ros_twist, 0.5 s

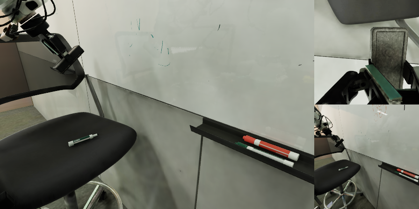R 562 329 205, 53 -18 -83, 18 98 -9, 47. Camera 172 -368 301, 76 53 -37, 57 -82 0

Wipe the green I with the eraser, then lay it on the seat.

twist: {linear: {x: -0.072, y: 0.023, z: -0.091}, angular: {x: 0.10, y: 0.34, z: -0.04}}
gripper: {position: 0.007}
